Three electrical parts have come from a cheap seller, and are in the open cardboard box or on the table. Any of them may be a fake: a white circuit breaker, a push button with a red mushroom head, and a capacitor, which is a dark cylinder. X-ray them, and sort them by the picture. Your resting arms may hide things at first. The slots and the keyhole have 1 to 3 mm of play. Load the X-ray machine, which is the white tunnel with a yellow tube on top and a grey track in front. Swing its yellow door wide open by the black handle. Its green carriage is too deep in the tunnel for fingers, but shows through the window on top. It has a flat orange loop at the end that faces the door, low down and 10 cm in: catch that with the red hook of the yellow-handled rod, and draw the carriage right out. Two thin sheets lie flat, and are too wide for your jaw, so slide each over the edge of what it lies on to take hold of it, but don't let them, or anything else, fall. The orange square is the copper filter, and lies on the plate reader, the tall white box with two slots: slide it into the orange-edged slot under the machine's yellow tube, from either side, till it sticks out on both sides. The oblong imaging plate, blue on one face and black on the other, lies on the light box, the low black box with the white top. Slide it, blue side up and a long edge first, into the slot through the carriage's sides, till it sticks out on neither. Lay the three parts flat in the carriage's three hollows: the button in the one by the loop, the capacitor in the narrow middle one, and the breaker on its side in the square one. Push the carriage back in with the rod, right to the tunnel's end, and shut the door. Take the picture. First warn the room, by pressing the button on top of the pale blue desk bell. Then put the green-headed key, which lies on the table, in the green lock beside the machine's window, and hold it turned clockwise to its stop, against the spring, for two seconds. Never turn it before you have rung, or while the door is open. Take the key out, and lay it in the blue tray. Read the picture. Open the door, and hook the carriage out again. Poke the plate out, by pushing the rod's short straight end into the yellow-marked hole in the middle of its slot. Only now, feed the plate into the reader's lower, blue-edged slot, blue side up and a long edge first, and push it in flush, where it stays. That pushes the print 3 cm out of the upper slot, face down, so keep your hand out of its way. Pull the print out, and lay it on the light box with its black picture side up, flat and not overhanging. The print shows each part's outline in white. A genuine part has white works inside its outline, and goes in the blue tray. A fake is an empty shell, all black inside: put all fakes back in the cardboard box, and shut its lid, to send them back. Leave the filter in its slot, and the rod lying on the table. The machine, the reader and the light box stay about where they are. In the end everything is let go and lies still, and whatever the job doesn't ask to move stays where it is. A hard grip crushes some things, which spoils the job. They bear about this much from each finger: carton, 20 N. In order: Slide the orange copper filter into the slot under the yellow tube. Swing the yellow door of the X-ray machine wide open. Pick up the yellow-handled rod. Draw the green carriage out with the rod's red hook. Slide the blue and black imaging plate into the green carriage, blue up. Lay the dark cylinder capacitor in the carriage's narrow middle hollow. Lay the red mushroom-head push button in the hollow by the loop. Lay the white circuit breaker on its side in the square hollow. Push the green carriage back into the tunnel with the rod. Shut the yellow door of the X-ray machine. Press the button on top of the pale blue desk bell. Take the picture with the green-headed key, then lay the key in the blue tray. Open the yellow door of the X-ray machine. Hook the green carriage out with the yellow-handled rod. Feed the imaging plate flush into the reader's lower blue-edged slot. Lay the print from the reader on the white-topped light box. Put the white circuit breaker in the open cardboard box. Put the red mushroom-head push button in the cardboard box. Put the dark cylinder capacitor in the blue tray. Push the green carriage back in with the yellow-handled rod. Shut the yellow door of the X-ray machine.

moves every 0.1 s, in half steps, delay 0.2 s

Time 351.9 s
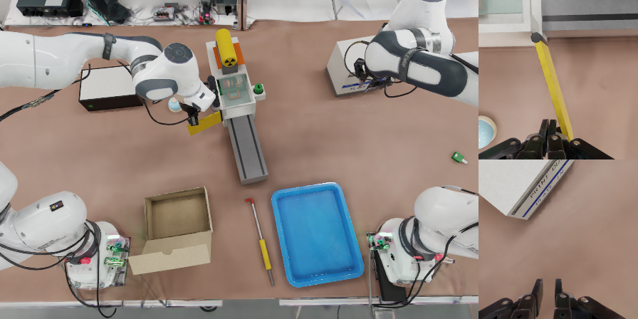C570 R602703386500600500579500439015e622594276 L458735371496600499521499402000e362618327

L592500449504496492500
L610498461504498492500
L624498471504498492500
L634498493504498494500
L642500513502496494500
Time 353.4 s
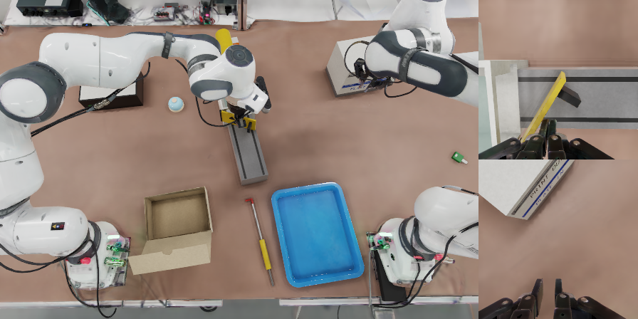C570 R602703386500600500579500439015e622594276 L498732372499600501523501403000e390629335

L530524552
L526524544
L524524534
L522524528
L520524524
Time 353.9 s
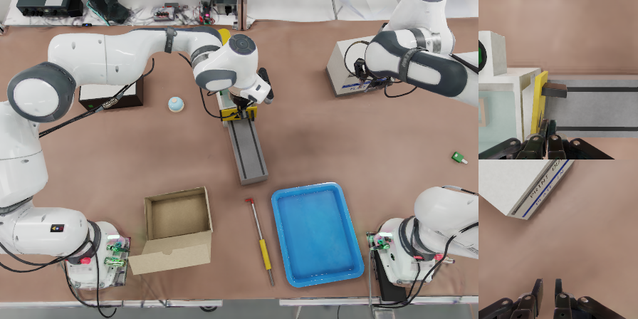C570 R602703386500600500579500439015e622594276 L500732378499600500523500403000e393633337

L520526524
L518524522
L514518518
L508508512
L502498510
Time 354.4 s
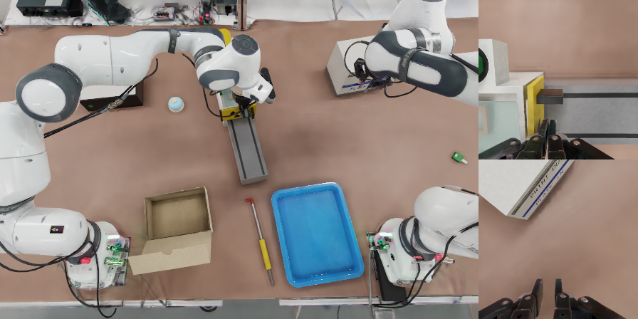C570 R602703386500600500579500439015e622594276 L502735380499600500522500402000e395636338

L498492508
L494488508
L494490508
L494490508
L494490508
L494490508
L494490508
L494490508
L494490508
L494492508
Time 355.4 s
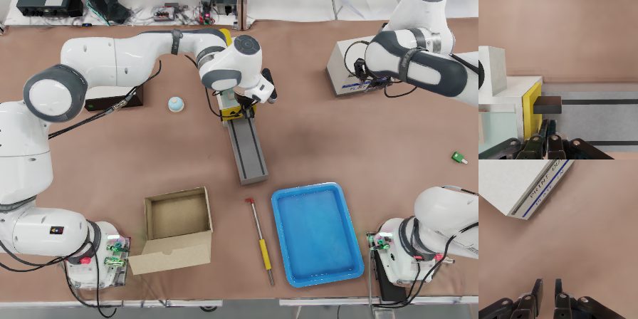C570 R602703386500600500579500439015e622594276 L503736380499600499522499402000e396638339

L492494508
L492496508
L492496508
L492496508
L492496508
L492496508
L492496508
L492496508
L492496508
L492490504
L492486502
L494472496
L494460490
L492444480
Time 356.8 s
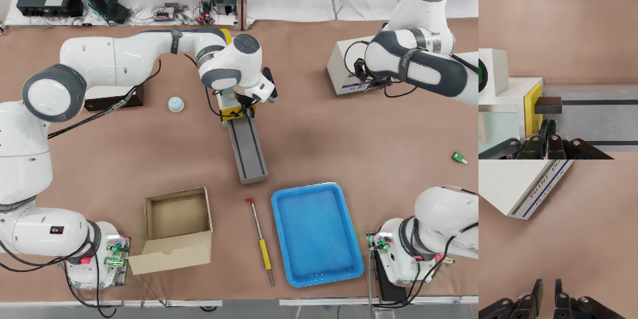C570 R602703386500600500579500439015e622594276 L504735381500600499522499402000e395637338

L490432470
L468432468500494504500
L448436464496490504500
L406464473494482504500
L368490485492474504500
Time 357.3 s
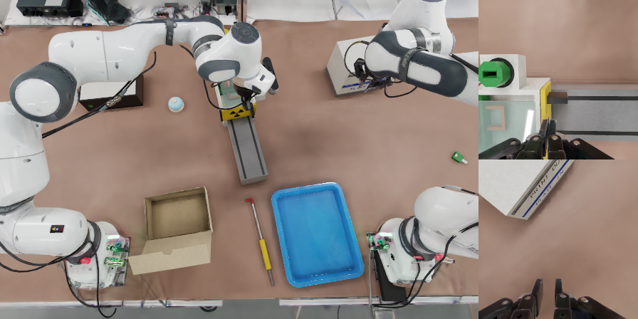C570 R602703386500600500579500439015e622594276 L502722383501600503523503403000e391632336

L334520505492466504500
L318540519492460500500
L316554525492458498500
L322560525492456498500
L332562523492456498500
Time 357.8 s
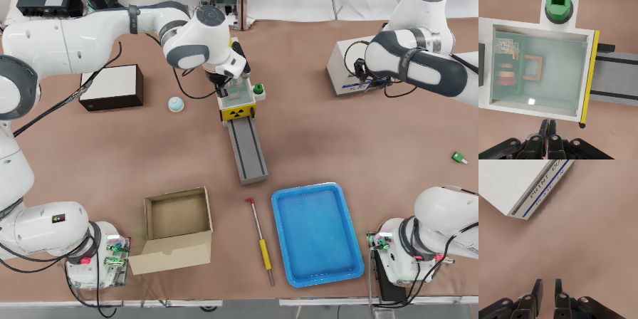C570 R602703386500600500579500439015e622594276 L473721395499600504539504408000e375625333

L342562523492456496500
L360564521494460498500
L372568521494462498500e458488480
L408568507496468498500e476492488
L438566498496474498500
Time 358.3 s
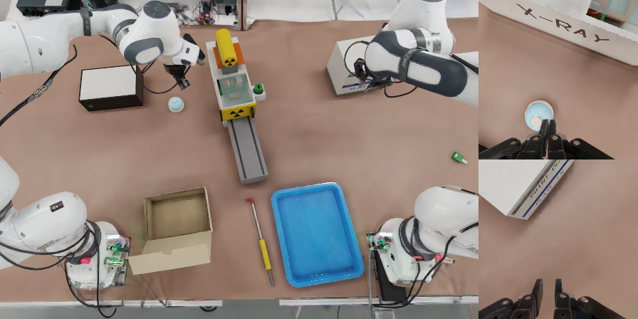C570 R602703386500600500579500439015e622594276 L439731408499600502559502419000e358624331

L476552480496482498500
L502542470496488498500
L518528466496490498500
L524522466496492498500
L526518468496492498500
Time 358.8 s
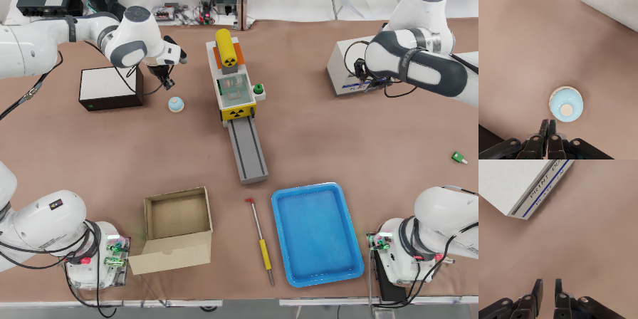C570 R602703386500600500579500439015e622594276 L427739412499600501566501425000e354625331

L526518468496494498500
L526518468496494498500
L526518468496494498500
L524516472496494498500
L516510480
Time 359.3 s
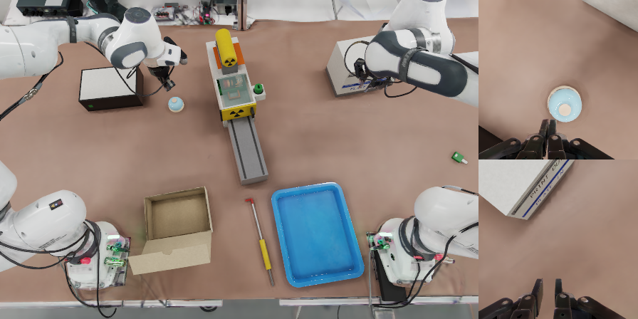C570 R602703386500600500579500439015e622594276 L429740411499600501567501425000e354625331

L508502488
L500498496
L496494500
L494494502
L494494502
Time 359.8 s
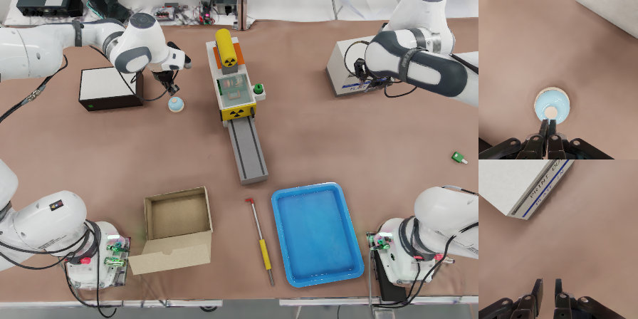C570 R602703386500600500579500439015e622594276 L431742408500600499568499427000e355625331

L496494502
L496496502
hold
hold
hold
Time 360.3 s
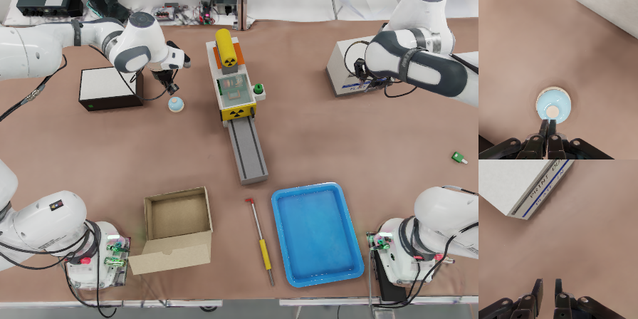C570 R602703386500600500579500439015e622594276 L431741408500600500569500427000e355624331

hold
L500506498
L500512498
L500526498
L502538500
L506548500
L510556504
L516558504
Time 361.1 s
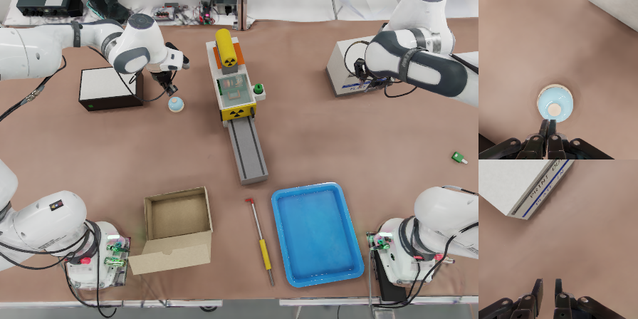C570 R602703386500600500579500439015e622594276 L429744408499600499569500428000e355625331

L518558506
L520552508
L522548508
L522540510
L522534510
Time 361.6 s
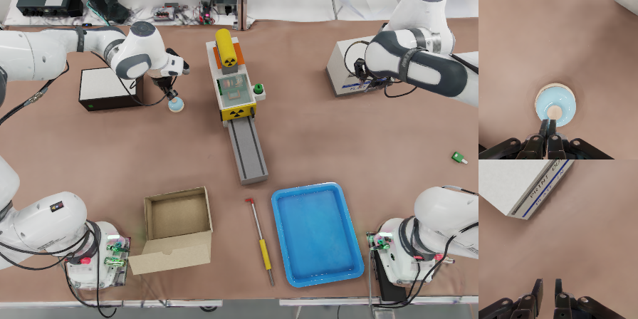C570 R602703386500600500579500439015e622594276 L428750407499600498568499427000e356626333

L520528512
L520524512
L520522512
L520520512
L520520512
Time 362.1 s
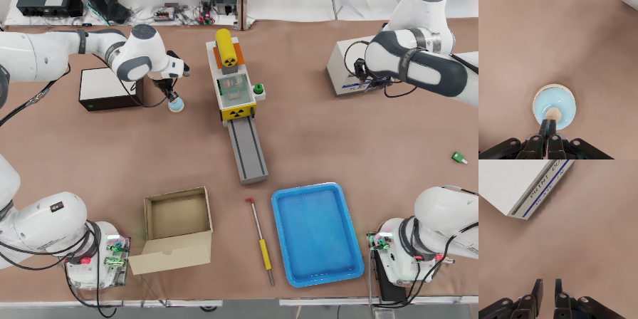C570 R602703386500600500579500439015e622594276 L428752407499600498568499427000e356628334

L520520510
L516516508
L512510506
L506510502
L502510498
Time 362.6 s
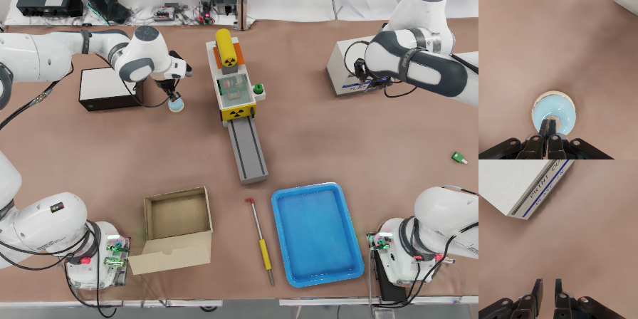C570 R602703386500600500579500439015e622594276 L430753409500600500568500427000e356630335

L502510496
L502510496
L502510496
L500510496
L502510496
L502510496
L500510496
L502510496
L502510496
L500512496
L500512496
L502514496
L502514496
L502514496
L502514496
L502514496
L502514496
L502514496
L502514496
L502514496
L502514496
L502514496
L502514496
L502514496
L502514496
R510504498498498498500 L502508496
R518508496498494496500 L502504496
R546520488492482492540 L500488496
R576530480486472488540 L502474496
R618546471478458482540 L500450494
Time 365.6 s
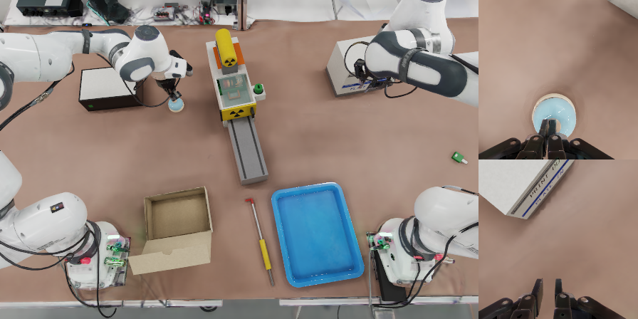C570 R603704385500600499581499441016e622593276 L431753409500600500568500427000e356630335

R648558463472446478539 L498426494
R670574457462436478527 L492408490
R682582453456428480515 L484396486
R686588453450424484500 L478406482
R688590453446422488500 L472420480496504506500
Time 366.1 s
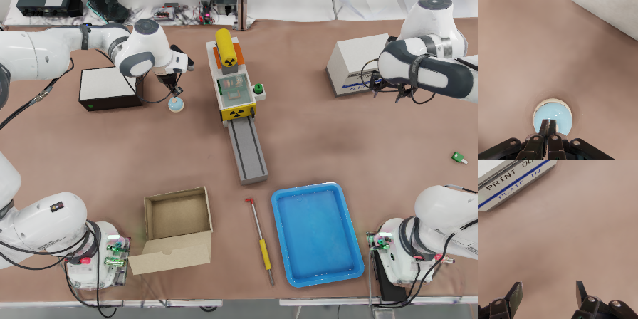C570 R630713377517597485594479473066e627594281 L434745411503600501569499428000e355629334

R688592453442422494500 L472442478496504508500
R686592453438422496500 L474460476496506508500
R686594453436422500500 L476470474496506506500
R684592457434422504500 L476474474496506506500
R674590463436428506500 L476476474496504506500
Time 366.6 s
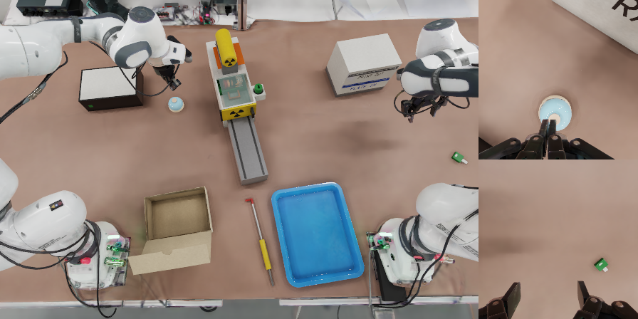C570 R667728366537586465591473531066e641596294 L434738412502600502569500428000e355625332

R664588467438434508500 L476476474496504506500
R634580475450448508500e582554574 L478476478496504506500
R610574479462458506500e566550562 L480478484
R574554490476472504500 L486484490
R546538500488482500500 L492492496
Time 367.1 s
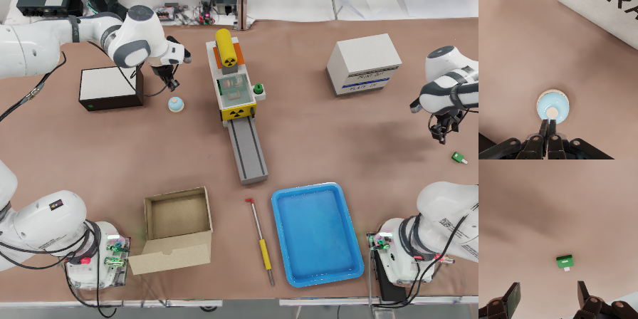C570 R697743355549573453572496569066e656603306 L432736409501600499568499427000e355624330

R522520512496488498500
R510510518500490498500 L502502502
R506506520500492498500 L506504504
R506506518500492498500 L506504506
R508506518500494496500 L506504506
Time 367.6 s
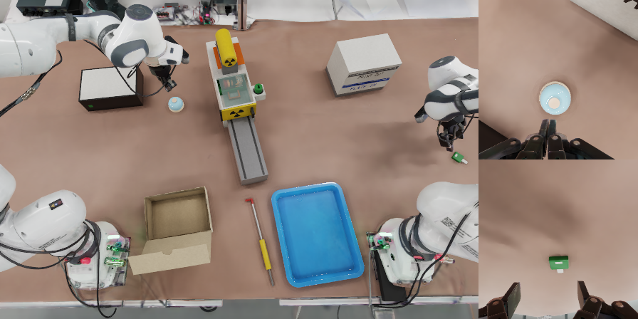C570 R701747353551571452569501573066e661606310 L430734408498600499567501426000e355621328

R508506516500494496500 L506504506
R506508514 L506504506
R504508510 L506504506
R502508504 L506504506
R502504502 L506504506
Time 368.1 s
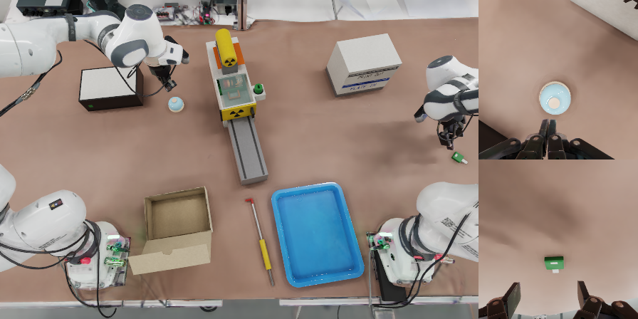C570 R702747355553571453566500575066e661607310 L430734408498600499567501426000e355621328

L506504506
L506504504
L506504502
R498496498 L504504502
R498496496 L504502502
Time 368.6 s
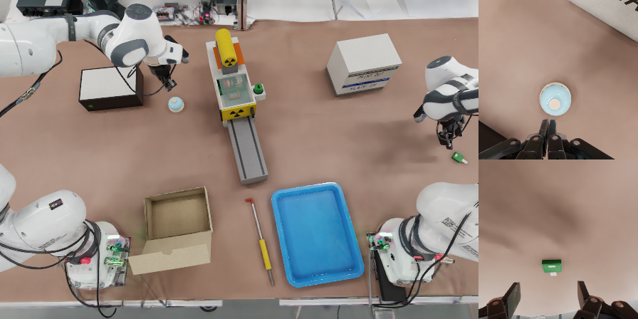C570 R703748356553571453566500575066e661608311 L430735408499600499568500427000e355621329

R498496496
R498496496
R498496498
R498498498
R502500496
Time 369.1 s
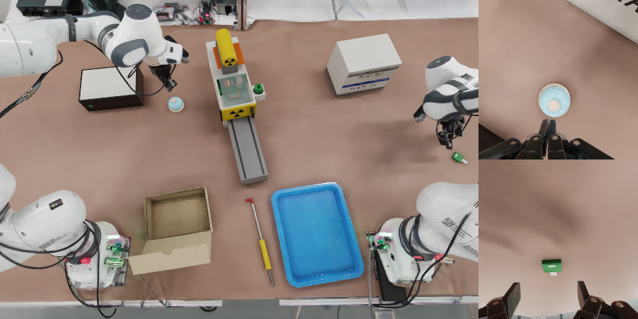C570 R702748356553570453567500575066e661608311 L431735408500600499568499427000e355622329

R504504492
R512512486500500500488
R518520478500500502488
R524532470500500502489
R528542468
R528548468
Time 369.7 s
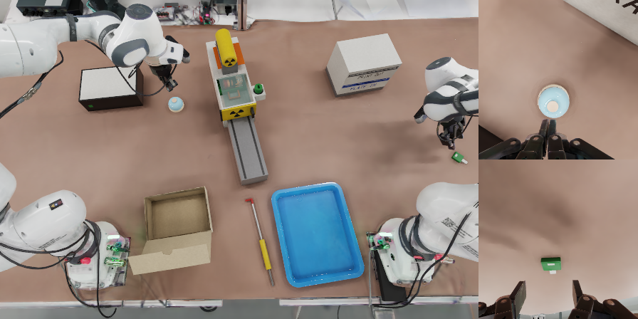C570 R705749354555569453566499575054e662608312 L431735408500600499568499426000e355622329

R526552470504502506500
R524550472504502506500
R522548474504502506500
R520544476
R516540478
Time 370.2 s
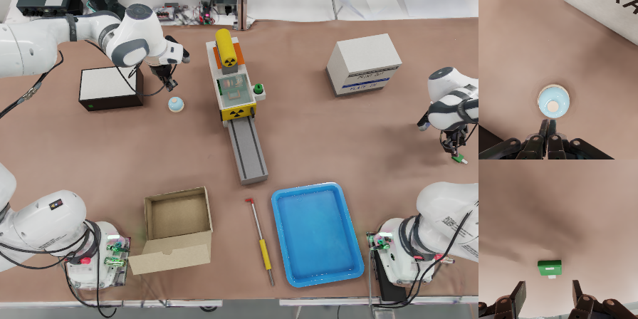C570 R710755349555569453566499575055e665610313 L431735408500600499568499427000e355622329

R512536482
R510530484
R506526488
R506522490
R504518492
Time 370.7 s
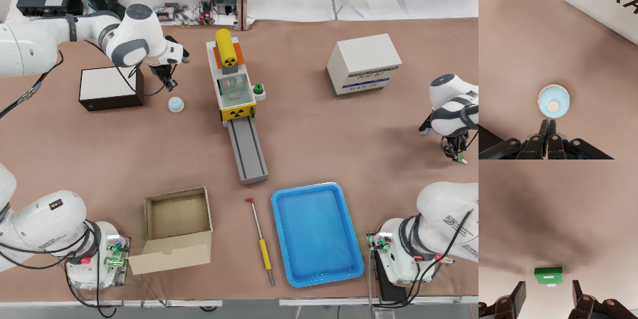C570 R713759347555569453566499575055e668612314 L431735408500600499568499427000e355622329

R502516494
R500514494
R500514494
R500512494
R500510494
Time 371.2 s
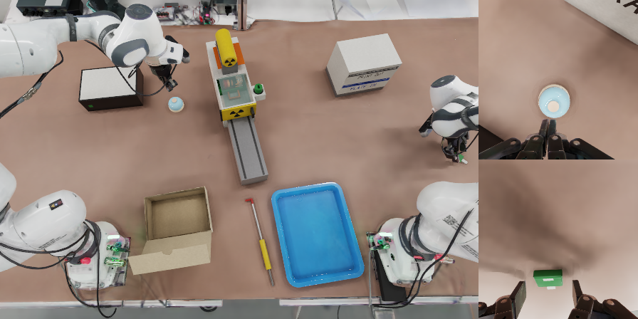C570 R713760346554570453566499575055e668612314 L431735408500600499568499426000e355622329

R498504496
hold
R498498502500498500460
R498498502500498498460
R498496502500498498460
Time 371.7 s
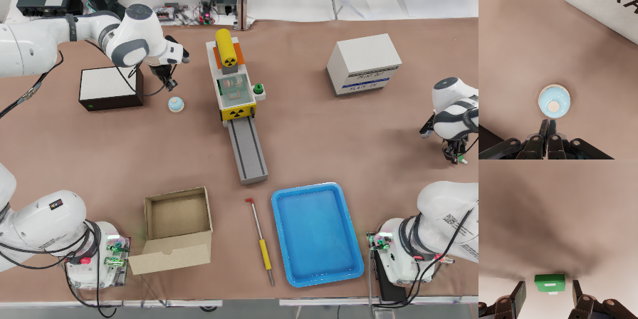C570 R713762345552571453567500575054e669613313 L431735408500600499568499426000e355622329

R498496502500500500461
R498496502500500500467
R498496502500500500467
R498496502500500500467
hold
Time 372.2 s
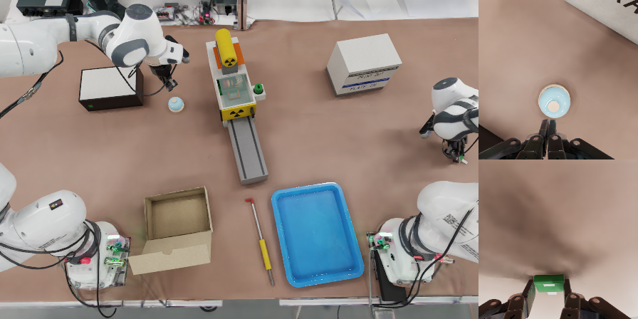C570 R713762346553571454566500575034e669612313 L431735409499600499568500426000e355622329

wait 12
R498500496
R498500496
R498500496
R498502496
R498494496
R498488498
R498466498
R498446498
R490414504498498504490
R482388510496496510490
R454372530496494520490
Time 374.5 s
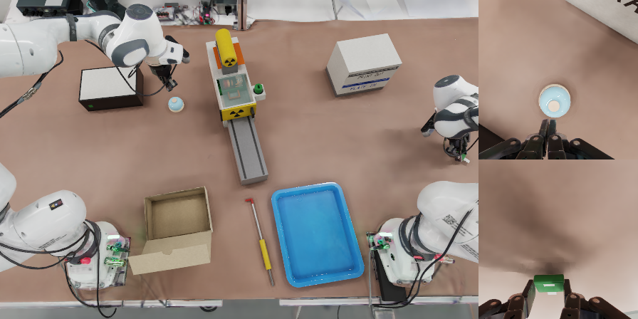C570 R713756346553571453567499574034e666609310 L431735408499600499568500426000e355622329

R430368546496492528490
R390384569496488538490
R363404585496486546490
R339428595496484550490
R327444599498482554490
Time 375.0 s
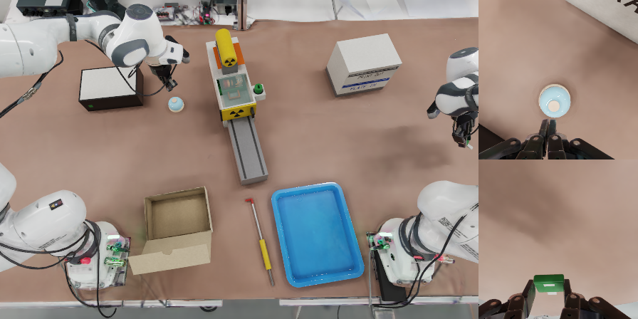C570 R697734354541578453564512576034e654600301 L431735408499600499568500426000e355622329

R319456595498480554490
R313458587500480556490
R310458579502478556490
R306458575502476556490
R304458569506476556490
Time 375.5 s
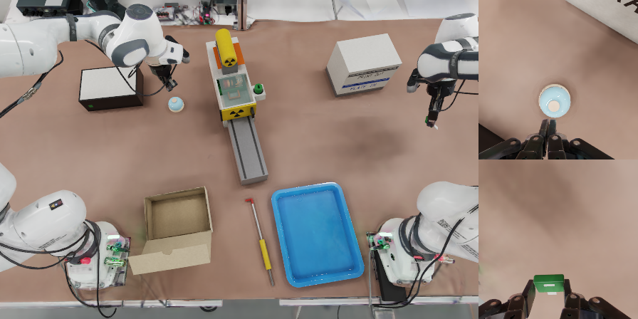C570 R662725369518588455550531581034e646598299 L431735408499600499568500426000e355622329

R302458567508474556490
R300458565510474558490
R300458563512474558490
R298458565514474558490e490512530
R296462567516474556490e494516536
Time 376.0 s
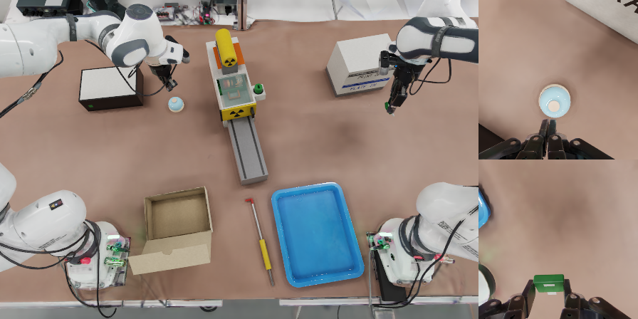C570 R623718377494592460525540588034e642598300 L431735408499600499568500426000e355622329

R294464571520476556490
R292468573520476556490
R290468573522478556490
R288468575522480558490
R286468575524482558490
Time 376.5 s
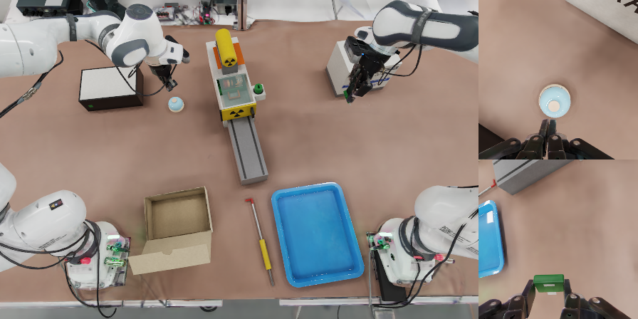C570 R585711384472590468500534594034e639599303 L431735408499600499568500426000e355622329

R284468575524484556490
R284468575526488554490
R280470575526490554490
R292480573524492552490
R306490569520492548490
